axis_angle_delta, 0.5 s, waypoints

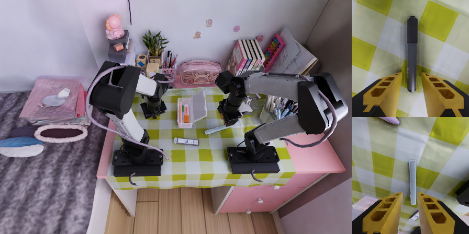R 151 -139 60, 9 6 -99, -95 -29 -11, 26. L 234 182 16, 32 12 -94, 40 -92 2, 36. Camera -382 90 743, 63 -2 -77, -3 -100 0

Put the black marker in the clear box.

right position: 0.0 0.0 0.0; rotation: -0.15 0.21 0.97 0.1; gripper: 2.5
left position: -0.2 0.1 -0.3; rotation: 0.43 0.65 -0.63 1.3; gripper: 3.6
